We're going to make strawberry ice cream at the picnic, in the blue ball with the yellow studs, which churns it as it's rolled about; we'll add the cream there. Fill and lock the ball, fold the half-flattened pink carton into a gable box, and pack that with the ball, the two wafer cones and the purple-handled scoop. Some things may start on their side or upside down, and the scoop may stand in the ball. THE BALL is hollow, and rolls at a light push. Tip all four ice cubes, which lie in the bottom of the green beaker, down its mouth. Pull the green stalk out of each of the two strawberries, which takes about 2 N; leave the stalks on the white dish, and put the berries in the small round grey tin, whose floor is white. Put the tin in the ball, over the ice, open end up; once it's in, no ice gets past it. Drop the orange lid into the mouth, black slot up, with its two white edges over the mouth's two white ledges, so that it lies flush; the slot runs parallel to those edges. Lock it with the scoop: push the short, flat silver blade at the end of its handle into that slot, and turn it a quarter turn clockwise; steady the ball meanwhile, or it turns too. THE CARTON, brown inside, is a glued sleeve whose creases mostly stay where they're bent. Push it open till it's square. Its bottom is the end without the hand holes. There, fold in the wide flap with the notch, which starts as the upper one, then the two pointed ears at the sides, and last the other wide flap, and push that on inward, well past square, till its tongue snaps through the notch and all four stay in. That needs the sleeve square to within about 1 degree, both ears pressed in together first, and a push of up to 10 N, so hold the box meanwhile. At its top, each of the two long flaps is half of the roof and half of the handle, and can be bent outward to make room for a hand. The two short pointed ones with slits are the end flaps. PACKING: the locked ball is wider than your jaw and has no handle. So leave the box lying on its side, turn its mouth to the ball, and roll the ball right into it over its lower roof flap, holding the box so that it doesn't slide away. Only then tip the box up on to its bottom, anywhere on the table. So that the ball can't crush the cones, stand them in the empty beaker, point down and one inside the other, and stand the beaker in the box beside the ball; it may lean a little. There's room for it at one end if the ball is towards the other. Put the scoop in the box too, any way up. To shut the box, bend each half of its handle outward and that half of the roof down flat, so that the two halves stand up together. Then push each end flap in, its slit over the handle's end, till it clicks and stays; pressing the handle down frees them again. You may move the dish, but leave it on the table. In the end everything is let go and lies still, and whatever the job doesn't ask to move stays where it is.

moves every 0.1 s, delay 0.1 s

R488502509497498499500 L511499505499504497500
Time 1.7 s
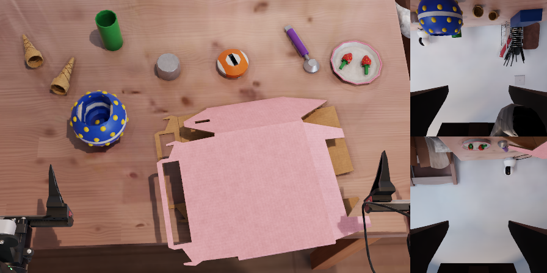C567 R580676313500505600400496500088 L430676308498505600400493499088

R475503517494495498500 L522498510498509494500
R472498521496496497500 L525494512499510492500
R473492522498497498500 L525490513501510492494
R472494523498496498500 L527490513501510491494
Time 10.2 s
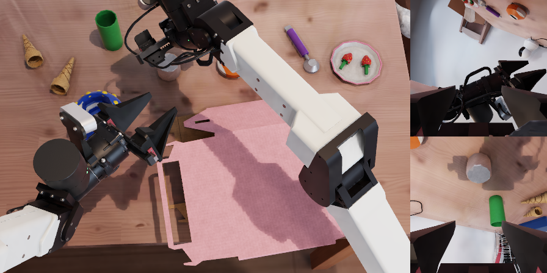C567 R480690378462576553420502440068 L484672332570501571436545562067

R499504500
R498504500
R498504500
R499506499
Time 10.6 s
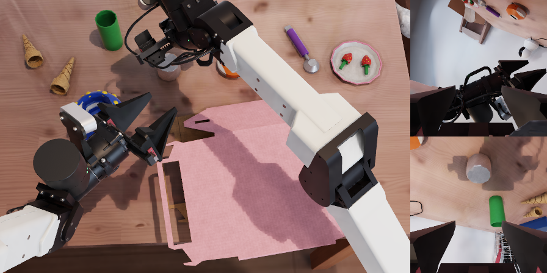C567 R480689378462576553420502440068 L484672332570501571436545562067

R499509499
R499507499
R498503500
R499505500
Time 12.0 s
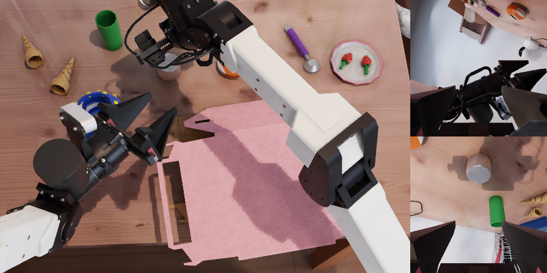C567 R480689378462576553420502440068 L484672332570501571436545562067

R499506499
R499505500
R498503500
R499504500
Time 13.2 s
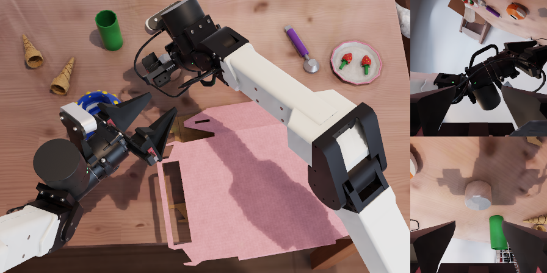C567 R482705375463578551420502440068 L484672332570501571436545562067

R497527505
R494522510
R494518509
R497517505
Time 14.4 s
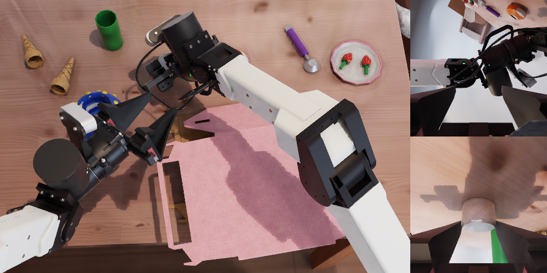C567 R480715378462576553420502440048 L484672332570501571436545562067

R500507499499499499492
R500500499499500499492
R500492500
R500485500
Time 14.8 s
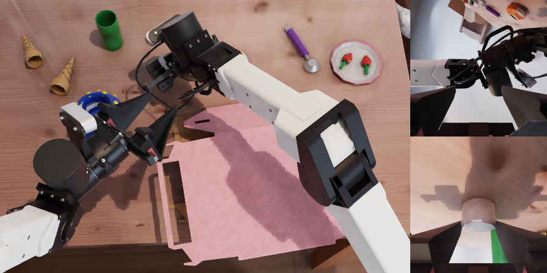C567 R480715377462576552420502440048 L484672332570501571436545562067

R500483499
R500489499
R500494499
R499497500
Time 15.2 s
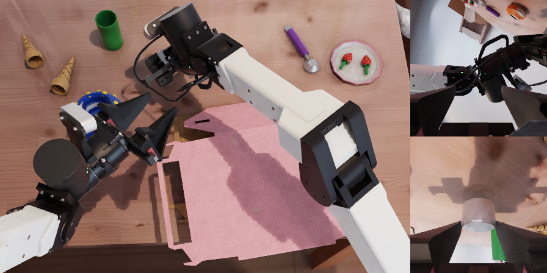C567 R480710377463577552420502439048 L484672332570501571436545562067

hold
R499498500
hold
hold
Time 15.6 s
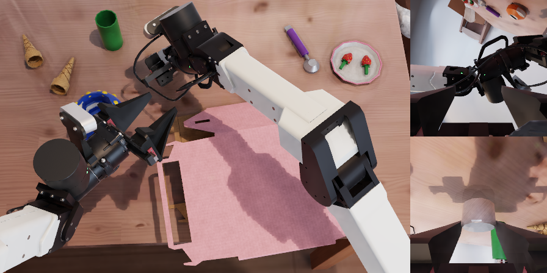C567 R480710377463577552420502439048 L484672332570501571436545562067

R503495496494503504490 L505501505496500493500
R506490492488507508490 L510501509493500487500
R508485489483509510490 L513500511491500483500
R509483490483510511490 L513498511491500482500
R510486488482511510490 L513498512491500482500
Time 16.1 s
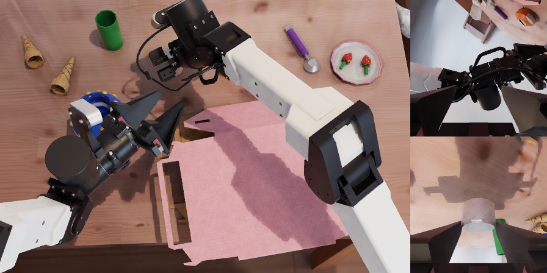C567 R482706375460581544416488447048 L488673336571497571444559558067

R509488487481511510490 L513499512491500482500
R509487487482510510490 L512499512491499482500
R509487487482510511490 L512500511490499482500
R509487487482510510490 L512499511490500482500
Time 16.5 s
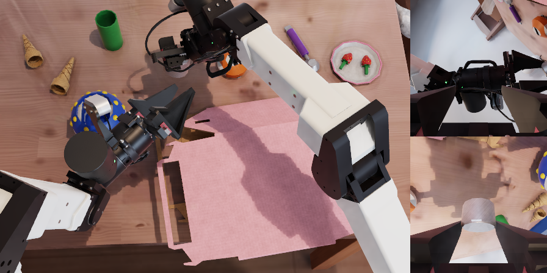C567 R486701371456584531413468463048 L493674340569490571459576551067

R508485488482510510490 L512500512490500482500
R508484488482510510490 L507500507493500489500
R509485487481511511490 L502500502497499495500
R509486487481511511490
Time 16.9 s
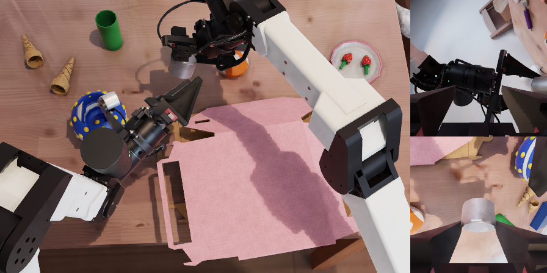C567 R490696368449584519414452483048 L496674344567485573472586543067

R508485487482510510490
R508486487482510510490
R508485487482510510490
R508484488482510511490
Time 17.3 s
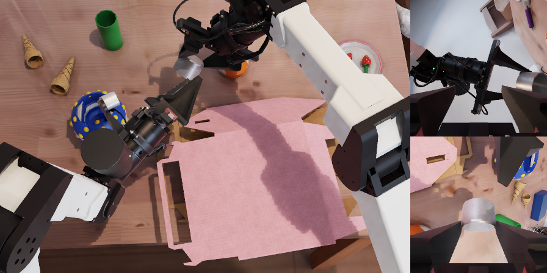C567 R493692364442581509419442504048 L496674344567485573473586543067

R508484488482510511490
R508485487481510510490
R508485488482510510490
R508484488482509511490
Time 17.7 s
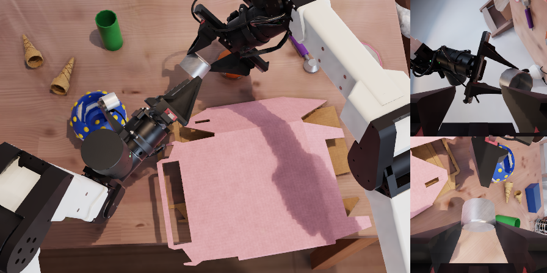C567 R497686360433574499429436531048 L496674344566485573473586543067

R507483489482509511490
R506484490483509510490
R505486491486508509490
R504488492489507508490
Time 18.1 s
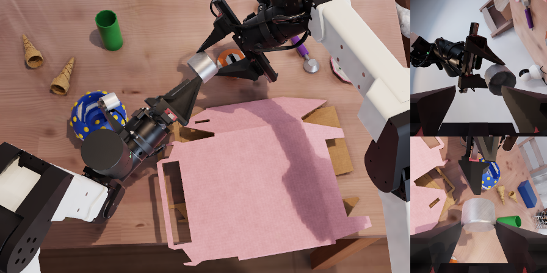C567 R500682357426567493440438550048 L496674344566485573473586542067

R502491496493504505490
R502492497494503505490
R502492496493503505490
R503492495492504505490
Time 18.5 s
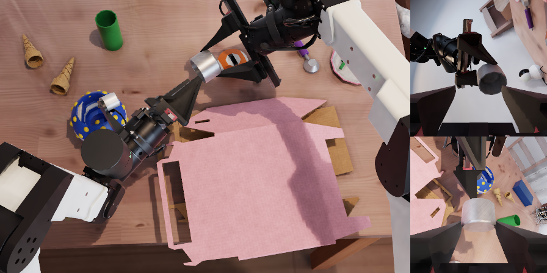C567 R501679355421561492448440561048 L496674344566485573473586542067

R503491495493504505490
R503491495493503505490
R502493497495502504490
R500496498497501503490
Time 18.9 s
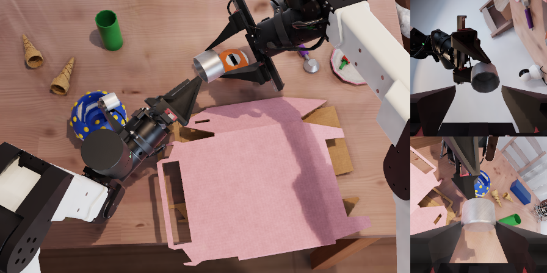C567 R503677354418557491454444568048 L496674344566485573473586542067

R499497498
R499497498
R499496498
R499497499
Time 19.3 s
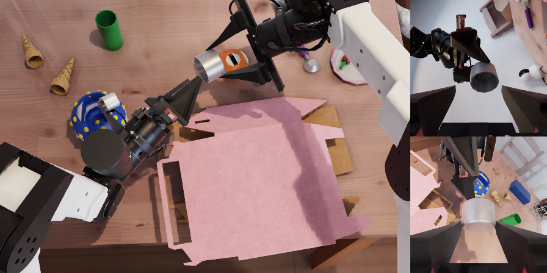C567 R503677354417556491455444570048 L496674344566485573473586542067

R499497499
R499497498
R499497498
R499497499
R499497498
R499497498
R499497498
R499497498
R499498498
R499497498
R499497498
R499497498
R499497498
R499497498
R500498499
hold
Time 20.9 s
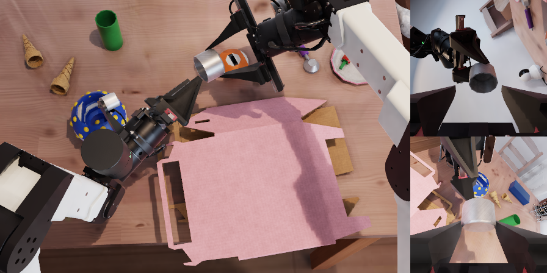C567 R503676354417555491455444570048 L496674344566485573473586542067

hold
hold
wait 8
L506500507
L511500515
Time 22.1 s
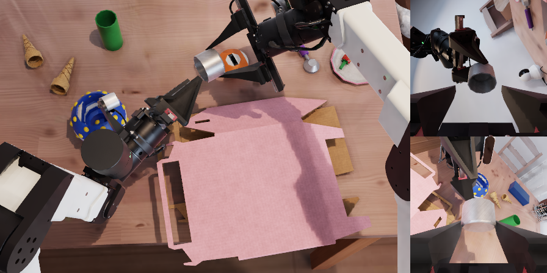C567 R503676353417555490455444570048 L497674344566485573473586543067

L512501517
L510502515
L508502510
L506502507
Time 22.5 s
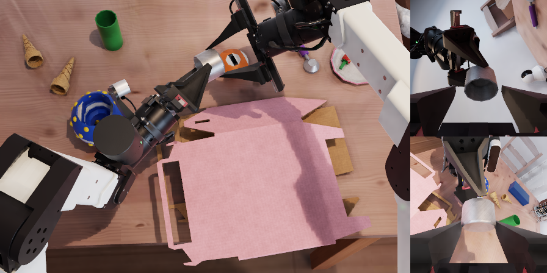C567 R503676353417555490455444570048 L501673350566484573473586543067

L503502504499500500492
L501502502499500500492
L500502501499500500484
L500501500500500501484
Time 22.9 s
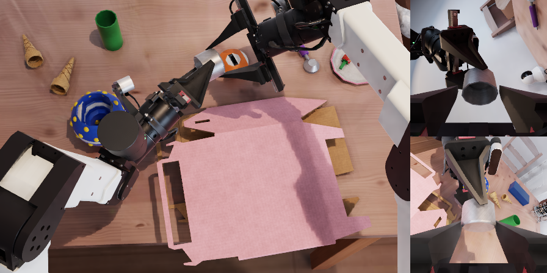C567 R503676353417555490455444570048 L502674351566484573474586543057

L500501500500500501484
L500500500500500500484
L500501500500500500492
L500500500500500500492
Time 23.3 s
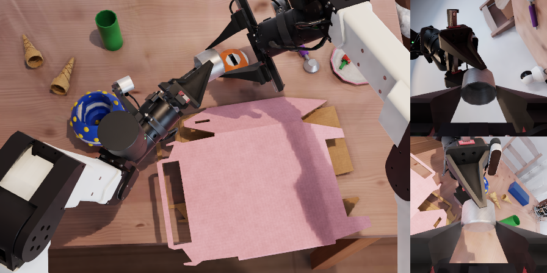C567 R503676353417554490455444570048 L502674351566484573473587542049

L500500500500501501492
hold
R500500500500500499518
R500501500501500499518
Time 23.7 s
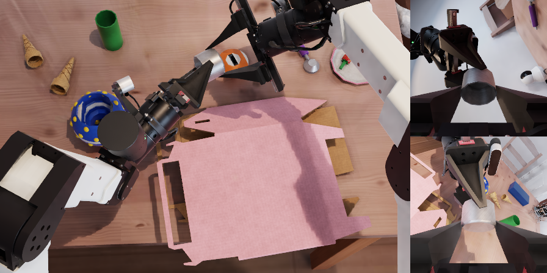C567 R503676353417554490455444570048 L502674351566484573473587542049

R500501500501500499513
L500498500
L500498500
hold
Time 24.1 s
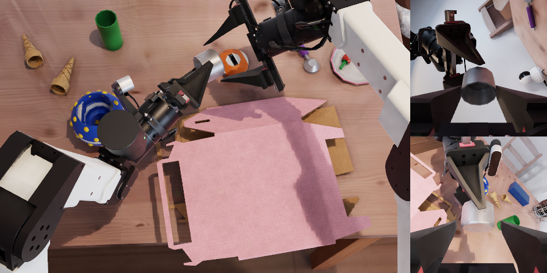C567 R503676353417554490455444570065 L501674351567486573473587542049

hold
R507497501
R512493501
R515491501
R510494500
